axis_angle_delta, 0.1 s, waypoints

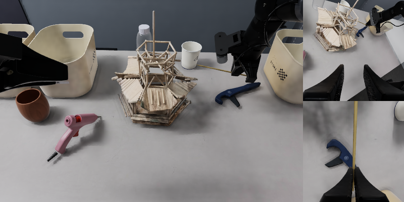R 464 -244 109, 27 2 -96, 96 -8 27, 2. L 207 141 289, 53 -64 -56, -37 -76 53, 30. Camera -18 -2 463, 71 0 -71, 2 -100 1

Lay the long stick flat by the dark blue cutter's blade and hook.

right position: -2.3 -2.0 -0.9; rotation: -0.18 0.15 -0.97 11.8; gripper: 0.0
left position: 0.0 0.0 0.0; rotation: 0.06 0.30 -0.95 0.3; gripper: 3.1
